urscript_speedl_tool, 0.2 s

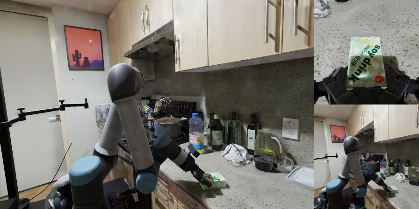R 206 445 686, 71 71 4, 5 1 -100, 85. Camera 476, -1 11 99, 100 6 0

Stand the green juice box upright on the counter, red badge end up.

speedl(in_tool([0.000, 0.000, 0.012, 0.00, 0.00, 0.00]), a=5)
rq_move(0)
